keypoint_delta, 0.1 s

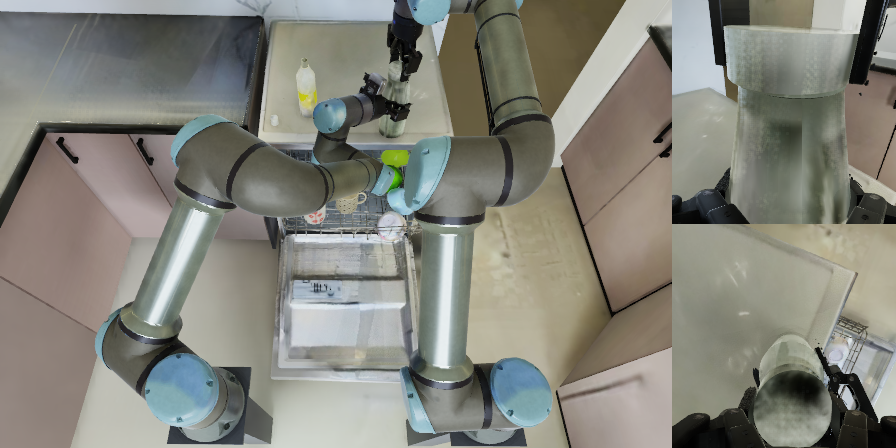R 178 723 903, -1 100 1, 36 1 -93, 59. L 191 825 909, 66 39 64, 70 0 -71, 79. Camera 305, 1 86 51, 100 -2 0

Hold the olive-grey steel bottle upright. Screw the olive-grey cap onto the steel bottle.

R500504500513501462487500538 L500501500471501529527501471
